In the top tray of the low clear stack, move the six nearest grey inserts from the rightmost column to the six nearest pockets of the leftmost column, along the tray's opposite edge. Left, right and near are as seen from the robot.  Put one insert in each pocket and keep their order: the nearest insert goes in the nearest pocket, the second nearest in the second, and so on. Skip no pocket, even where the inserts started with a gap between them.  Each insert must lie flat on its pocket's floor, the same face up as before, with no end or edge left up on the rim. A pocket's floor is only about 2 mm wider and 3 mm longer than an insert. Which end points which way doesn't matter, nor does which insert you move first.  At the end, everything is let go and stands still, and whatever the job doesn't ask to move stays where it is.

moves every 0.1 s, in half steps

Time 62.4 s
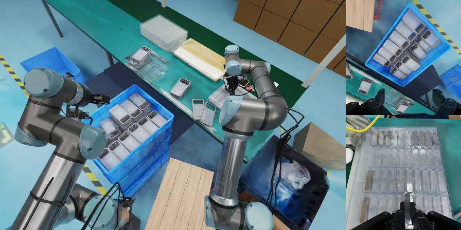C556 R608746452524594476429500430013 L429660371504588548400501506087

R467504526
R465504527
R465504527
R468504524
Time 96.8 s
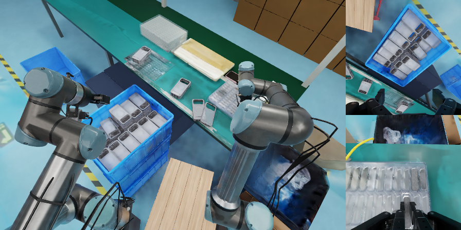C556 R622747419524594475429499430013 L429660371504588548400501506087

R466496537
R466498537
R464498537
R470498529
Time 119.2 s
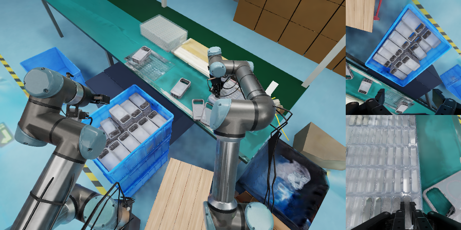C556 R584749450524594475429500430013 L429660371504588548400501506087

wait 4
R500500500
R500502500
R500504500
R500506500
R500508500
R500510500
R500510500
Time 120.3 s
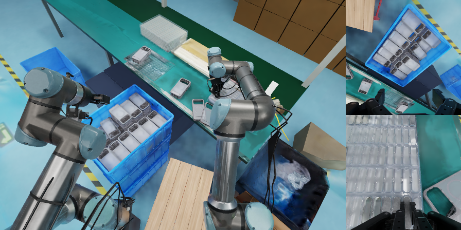C556 R584749451524594476429500430013 L429660371504588548400501506087

R499510498
R499510498
R499510498
R499508498
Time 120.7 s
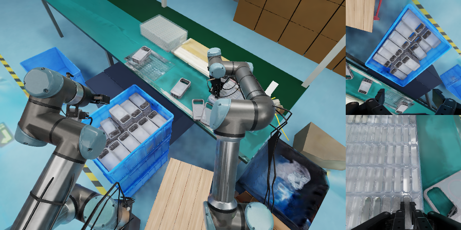C556 R584750450524594476429500430013 L429660371504588548400501506087

R500506500
hold
hold
hold
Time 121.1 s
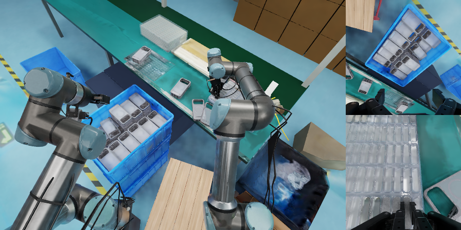C556 R584751450524594475429500430013 L429660371504588548400501506087

hold
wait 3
R500498500500500500507
R500498500500500500507
R500498500500500500507
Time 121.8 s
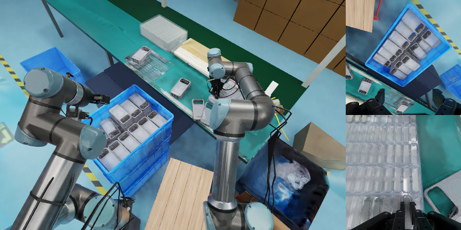C556 R584751450524594475429500430013 L429660371504588548400501506087

R499498498500500500507
R499488498
R499476498
R500472500
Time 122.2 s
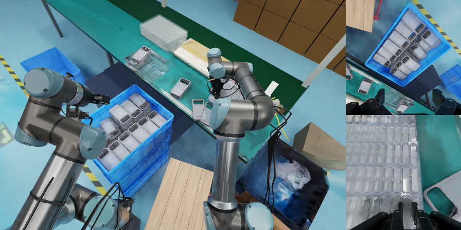C556 R584751450524594475429499430020 L429660371504588548400501506087

R500472500
R500480500
R500488500
R500492500
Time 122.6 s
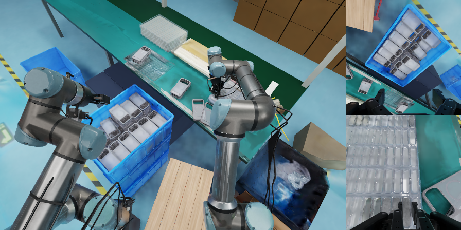C556 R584748450524594475429499430020 L429660371504588548400501506087

R501494502
R501494502
hold
hold
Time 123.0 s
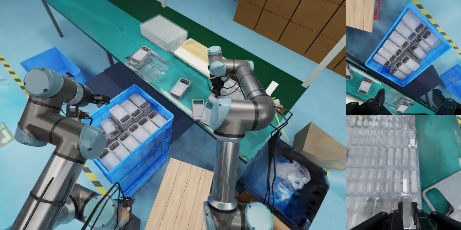C556 R584747450524594475429500430020 L429660371504588548400501506087

hold
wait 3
R509502495
R533500480
R569498455
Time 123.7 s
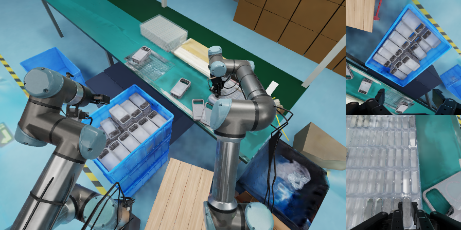C556 R585747450524594476429500430020 L429660371504588548400501506087

R609496423
R644496388
R666498355
R672502323
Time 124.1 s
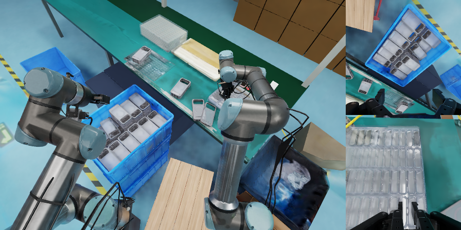C556 R601747438524594476429500430020 L429660371504588548400501506087

R667506302
R626506341
R609510336
R590512343
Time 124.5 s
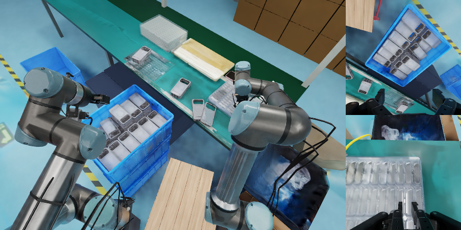C556 R618747418524594476429500430020 L429660371504588548400501506087

R578514349
R559512374
R538510413
R523506448
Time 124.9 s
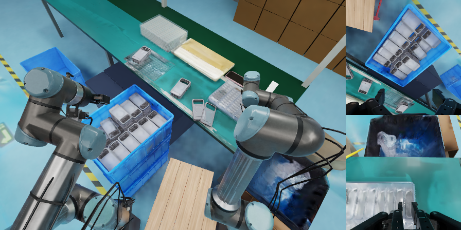C556 R626748402524594476429500430020 L429660371504588548400501506087

R512504473
R506502485
R504502492
R503502495
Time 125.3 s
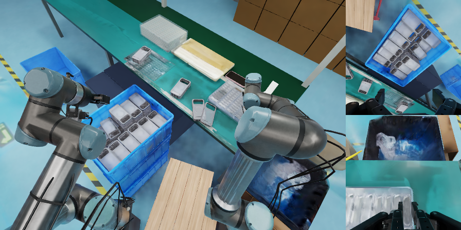C556 R627749400524594476429500430020 L429660371504588548400501506087

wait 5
R499502503
R499504503
R499506503
R499508503
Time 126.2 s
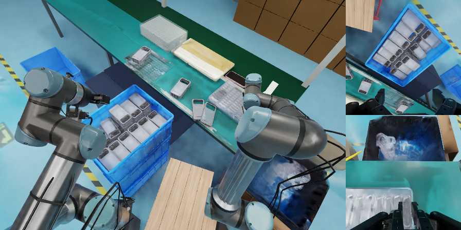C556 R627749400524594476429500430020 L429660371504588548400501506087

R499510503
R498510501
R498510501
R498512501
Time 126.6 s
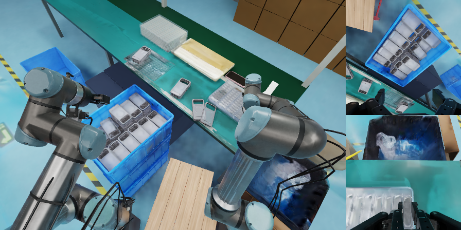C556 R627750400524594476429500430020 L429660371504588548400501506087

R499512498
R499512498
R499512498
R500510500
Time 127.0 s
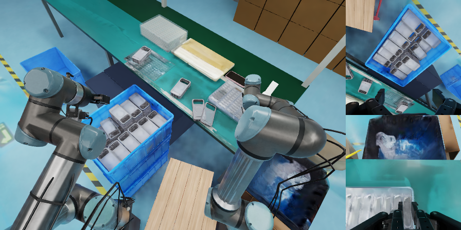C556 R627751400524594476429500430020 L429660371504588548400501506087

R500510500
R498508501
R497506499
R497504499
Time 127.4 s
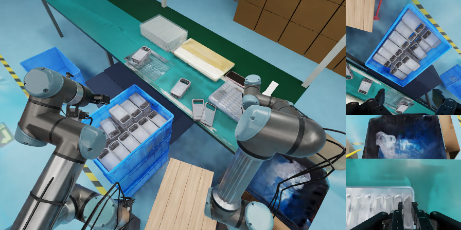C556 R627752400524594476429500430020 L429660371504588548400501506087

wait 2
R500502500500500500492
R500502500500500500492
R500500500500500500492
hold
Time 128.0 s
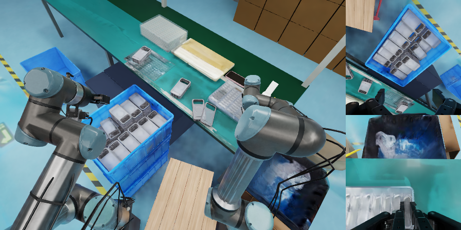C556 R627752400524594476429500430013 L429660371504588548400501506087

R500488500
R500476500
R500468500
R501468502
